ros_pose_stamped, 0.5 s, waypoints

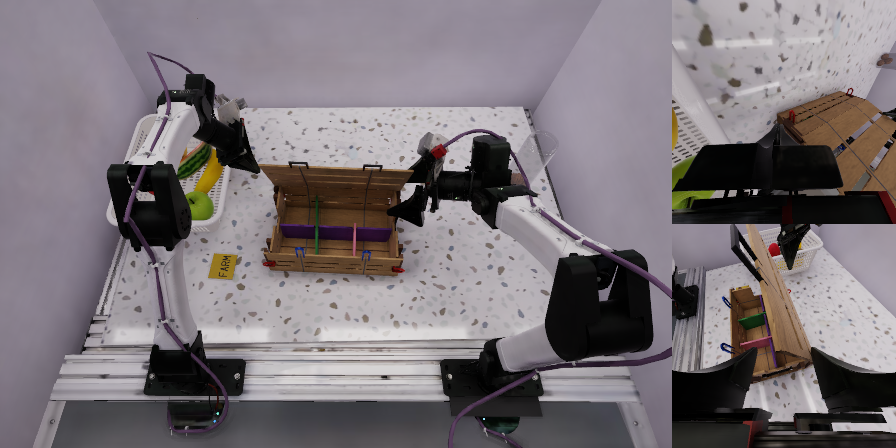R 341 -115 178, 28 92 -27, 95 -30 -5, 87. L 471 213 104, 23 -52 -82, -3 -85 53, 0. Camera -118 14 850, 50 0 -87, 0 -100 0
right_pose: {position: {x: 0.3411, y: -0.1152, z: 0.1775}, orientation: {x: -0.650, y: -0.459, z: -0.477, w: 0.373}}
right_gripper: {position: 0.0871}
left_pose: {position: {x: 0.4712, y: 0.2134, z: 0.1036}, orientation: {x: 0.954, y: 0.016, z: 0.118, w: 0.275}}
left_gripper: {position: 0.0000}

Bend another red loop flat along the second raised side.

right_pose: {position: {x: 0.3380, y: -0.1150, z: 0.1765}, orientation: {x: -0.649, y: -0.460, z: -0.475, w: 0.377}}
right_gripper: {position: 0.0872}
left_pose: {position: {x: 0.4698, y: 0.2132, z: 0.1017}, orientation: {x: 0.954, y: 0.017, z: 0.115, w: 0.276}}
